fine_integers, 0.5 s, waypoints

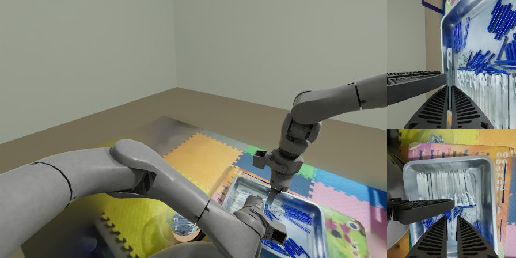R 430 -281 133, 5 -3 -100, 81 -58 6, 21. L 444 -250 105, 71 -50 -50, -42 29 -86, 6. Base. Camera 35 25 677, 87 0 -50, 0 -100 1
43049,-28067,13304,27453,14203,434,2087,44443,-24981,10483,-11076,21161,-12179,565,0,0,0

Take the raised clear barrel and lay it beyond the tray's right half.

42895,-28000,10785,27546,14178,390,2192,44442,-24983,10484,-11059,21152,-12178,207,0,0,-2
